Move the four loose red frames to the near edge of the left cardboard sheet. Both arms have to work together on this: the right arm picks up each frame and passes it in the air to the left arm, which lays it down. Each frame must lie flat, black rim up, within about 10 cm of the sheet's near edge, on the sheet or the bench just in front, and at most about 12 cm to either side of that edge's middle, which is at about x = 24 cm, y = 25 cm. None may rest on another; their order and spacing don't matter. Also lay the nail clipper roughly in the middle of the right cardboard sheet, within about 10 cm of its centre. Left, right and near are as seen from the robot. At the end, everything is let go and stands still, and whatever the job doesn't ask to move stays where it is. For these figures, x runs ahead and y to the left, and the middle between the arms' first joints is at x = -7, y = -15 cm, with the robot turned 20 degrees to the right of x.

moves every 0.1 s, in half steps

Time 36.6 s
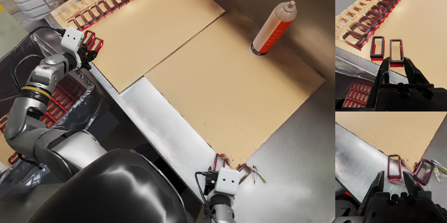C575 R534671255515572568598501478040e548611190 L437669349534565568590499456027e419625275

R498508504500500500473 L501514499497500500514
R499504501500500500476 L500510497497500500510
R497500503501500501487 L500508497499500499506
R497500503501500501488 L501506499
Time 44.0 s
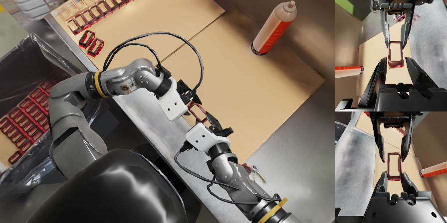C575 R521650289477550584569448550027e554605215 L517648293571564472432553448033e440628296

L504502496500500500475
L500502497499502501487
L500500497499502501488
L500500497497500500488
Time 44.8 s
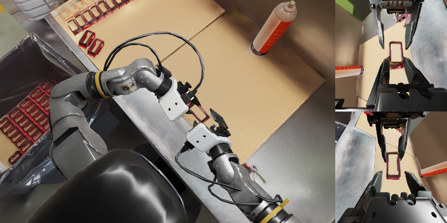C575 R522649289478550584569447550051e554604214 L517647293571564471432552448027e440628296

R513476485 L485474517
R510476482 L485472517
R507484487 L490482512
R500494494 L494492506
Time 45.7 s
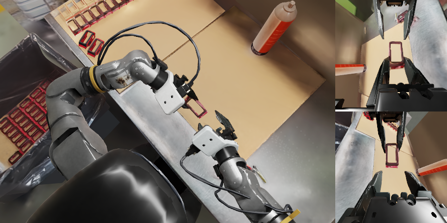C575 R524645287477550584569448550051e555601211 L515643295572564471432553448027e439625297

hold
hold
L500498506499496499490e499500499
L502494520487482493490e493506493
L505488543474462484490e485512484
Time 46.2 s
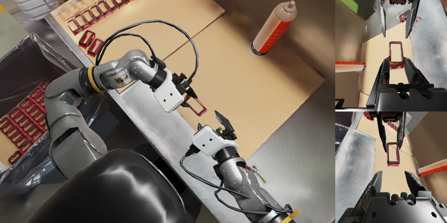C575 R524645286477550584569448550051e555601211 L515643297575561473437551441027e437626295

L498484571461440476490e477518473
L482486600453420473490e470522462
L456496628450402473490e464522454
L418510646448388477490e459518448
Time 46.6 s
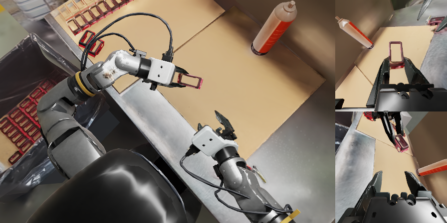C575 R524645286477550584569448550051e555601211 L509644315589546501483534407027e431629288

L376528651448380483490e456510442
L337544639452378490490e455504438
L306554615456380497490e456498437
L291556582462388503490e461492438
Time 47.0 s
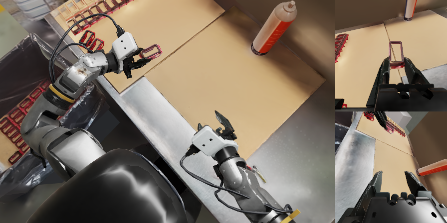C575 R524645286477550584569448550051e555601211 L479654337571551549554506416027e423630277

L294550550467400506490e465486443
L316538521473416509490e472484450
L353526505480436508490e478486463
L405514496487460507490e488490476
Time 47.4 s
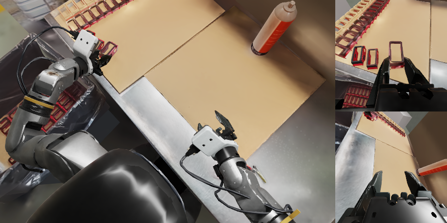C575 R524645286477550584569448550051e555601211 L449661341539564567587498450027e418627269

L452506496493480504490e493494487
L480502497497492503490
L492504497
L492504497
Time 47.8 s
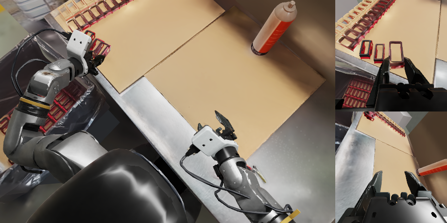C575 R524645286477550584569448550051e555601211 L446661341535565568589498455027e418627268

L493504496
L494502497
L496502498
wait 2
R499500499501502501500e499502499
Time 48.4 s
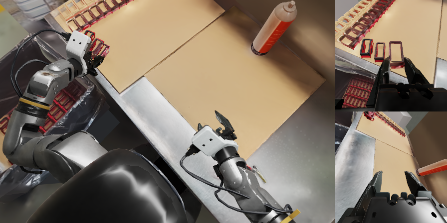C575 R524645286477550584569448550051e555601211 L445661341534566567590498456027e418627268

R497498497504506507500e500504497
R496496496507512516500e499506493
R496496493508518526500e499508490
R499498487509526533500e499510487
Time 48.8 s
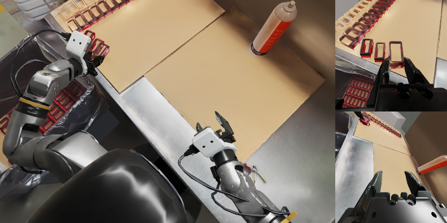C575 R523644286480544587578453542051e555602209 L445661341534566567590498456027e418627268

R506498483509536538500e499512484
R515500478507546543500e498514483
R529506472504554548500e498514480
R542514463500562550500e496514479
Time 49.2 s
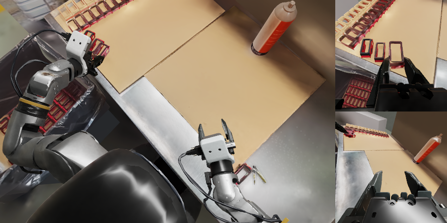C575 R527644282496536593596475514051e554605207 L445661341534566567590498456027e418627268

R554524452495570547500e496512479
R558536439489576544500e495514480
R561548425482578542500e495514480
R560556410476578539500e495512477
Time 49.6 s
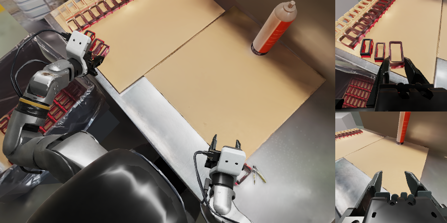C575 R538650272528546584595499469051e553607203 L445661341534566567590498456027e418627268

R554560400471576533500e493510479
R542560396470570529500e495510483
R531554399470562523500e495508486
R521546406471552519500e495506486
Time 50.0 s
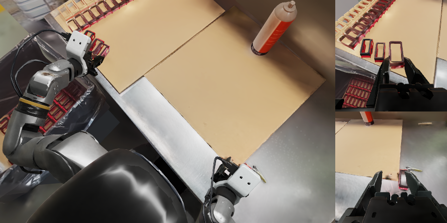C575 R546659255550564558574504433051e552609200 L445661341534566567590498456027e418627268

R511536421474540513500e496504487
R504524444481524509500e497502491
R498514469490512507500e499500496
R496510482494504503500
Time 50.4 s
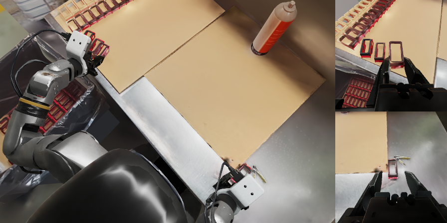C575 R547662248554571545563500422051e552609199 L445661341534566567590499456027e418627268

R496506490
R495506491
R494506494
R494506494
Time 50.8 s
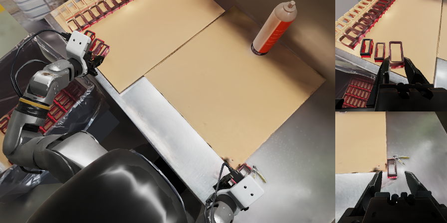C575 R547662247555571544563500422051e552609199 L445661341534566567590498456027e418627268

R496504496
R497502497
hold
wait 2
R501510504 L501510501
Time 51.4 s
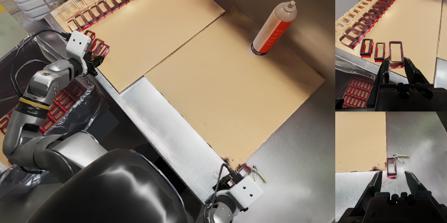C575 R547663247554572543563499422051e552609199 L445661341534566567590498456027e418627268

R504520510501496501500 L501522504
R510528510 L501530507
R511530509499498499500 L503530509
R510532507 L504530507
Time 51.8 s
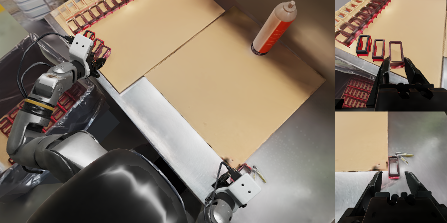C575 R547667248553572545565500424051e552612200 L445666341534566567590499456027e419629268

R511528506 L503528506
R511520503 L501520504
R508514503500500500487 L501514504
R508512503500500500487 L501512504
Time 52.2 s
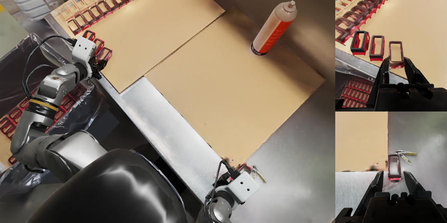C575 R548671249553572545565500424042e551614201 L446670342533566567590499456027e420630268

R507508502500500500470 L503508503501502499514
R506504500500502500475 L501506501500500500511
R503502500500502500488 L501504501500500500506
R503502500500502500488
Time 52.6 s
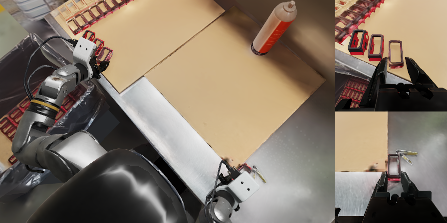C575 R548672249553572545565500424027e551614201 L446671342534566567590499456037e420630268

R503502500499500499488
R503502500
R503490500 L500488497
R503478500 L496478493
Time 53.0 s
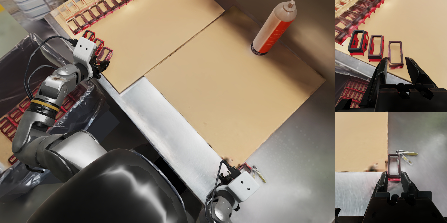C575 R548671249553572545566499424027e552613201 L446670342534566567590499456037e420630268

R501466499 L497466491
R500462500 L496466490
R499462501 L497464491501500499513
R499464501 L496464490501500499513
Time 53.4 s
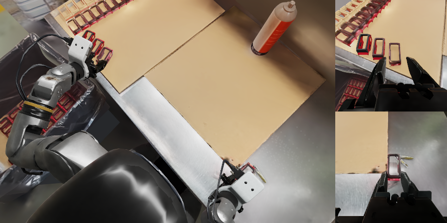C575 R548665249552572545566499425027e552609200 L445665340534565568590499456046e418628267

R499476501 L500474494500502500507
R499488501 L501486499
R500494503 L500494500
R501494504 L500496500
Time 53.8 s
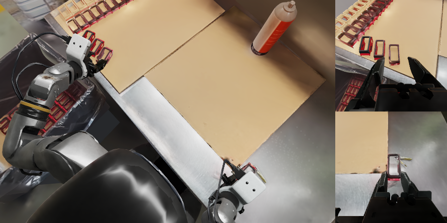C575 R548664249552573545566499425027e553608200 L445663339534565568590499456050e418627266

R501494504 L500496500
R501496501
hold
hold
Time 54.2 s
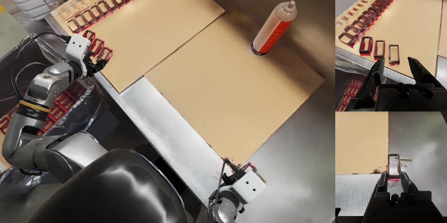C575 R548663249552572545566500424027e553607200 L445662339534565567589499455050e417627266

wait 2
R500496511504494499490e500500503
R492486541512478492490e504498513
R482470580520456484490e506494527
R466458609526432475490e509490538
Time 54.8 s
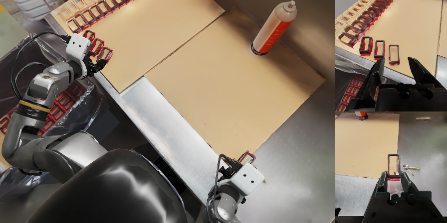C575 R547659259548564560578502437028e553606203 L445662339534565567589499455050e417627266

R445452622528414468490e510482548
R425452618525400460490e507476557
R411458607518394450490e506470561
R410472583510394444490e501466559
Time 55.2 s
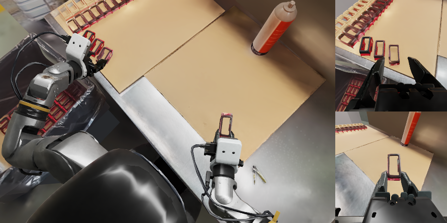C575 R533649281513543589599485493028e555601213 L445662339534565567589499455050e417627266

R418488562502402441490e496464556
R438502539494414439490e493462551
R458512526492430442490e492466544
R480516516490448452490e491472534
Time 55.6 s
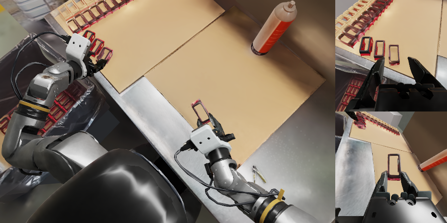C575 R522647288483545588582457538028e554595221 L445662339534565567589499455050e417627266

R493514510492470469490e494484522
R503510506496488484490e497492511
R503506503499496493490
R501502504
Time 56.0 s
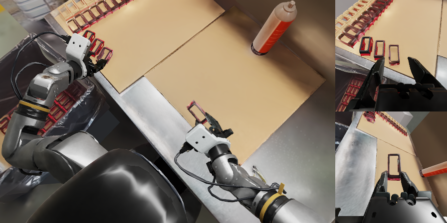C575 R521649288477550583570449550028e553593224 L445662339534565567589499455050e417627266

R503498506
R503498506
R504498504
hold
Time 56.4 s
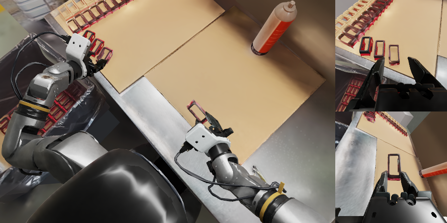C575 R521649289477551583569448551028e553593224 L445662339534565567589499455050e417627266

hold
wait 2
L511498503503504497500e503502503
L546488508509518495500e507506513
L597476512517540492500e513510529
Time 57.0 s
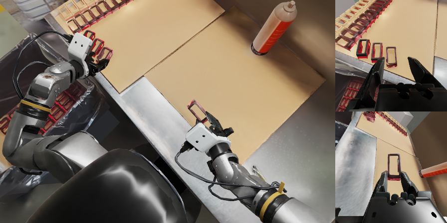C575 R521649289477550583568448551028e553593224 L449661340540563567586498450050e418627268

L648460508527564491500e520512544
L683448489534584490500e528512556
L702438460540600493500e534510562
L704436425545612498500e539504565
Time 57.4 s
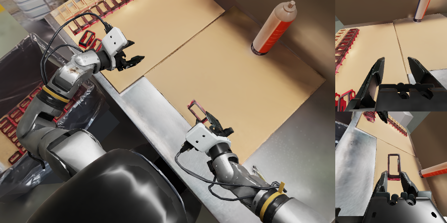C575 R521649289477550583568448551028e553593224 L482650338575546548550508414050e423629278

L688444390552620506500e541498566
L656458365553622513500e542490562
L617478353555620520500e541484558
L576498359553610527500e538480552
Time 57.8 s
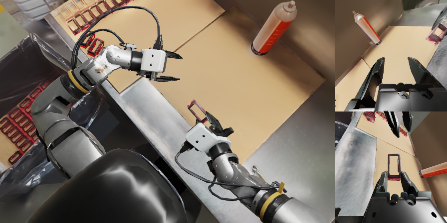C575 R521649289477550583568448551028e553593224 L509641316590544498479540411050e430627289

L539516375552598531500e533478543
L512526403546582531500e527480535
L497526433538562525500e521484525
L494520462524540516500e514490515
